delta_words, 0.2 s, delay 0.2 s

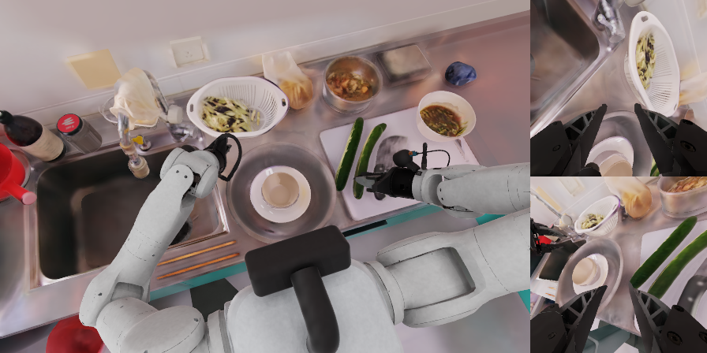R 258 785 329, -60 69 40, 79 45 41, 40. L -123 813 407, 14 81 56, 44 -56 70, 49. Camera 1140, 0 92 39, 100 0 0

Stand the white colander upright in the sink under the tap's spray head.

R right 0 close 1 L right 9 up 7 away 54 tipnear 3 ccw 17 tipright 8 open 1
